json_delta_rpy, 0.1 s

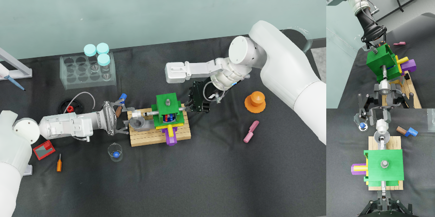R 552 -51 128, -2 49 -87, 100 5 1, 7. L 540 109 131, 17 -96 -22, -86 -3 -50, 23. Camera 86 69 1083, 44 -5 -90, -11 -99 0

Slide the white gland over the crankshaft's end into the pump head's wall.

{"right": {"position": {"x": 0.1, "y": 0.2, "z": 0.7}, "grip": 0.00}, "left": {"grip": 0.00}}
